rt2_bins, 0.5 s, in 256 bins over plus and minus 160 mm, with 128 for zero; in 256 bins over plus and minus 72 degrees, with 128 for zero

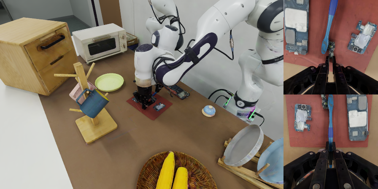R 403 58 41, 28 10 -95, 16 -99 -5, 9. L 531 101 15, 0 0 -100, -39 92 0, 10. Camera 898 574 638, -44 -60 -67, -80 59 0

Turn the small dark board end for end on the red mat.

0 128 128 127 124 127 141 255 128 128 128 128 128 128 254
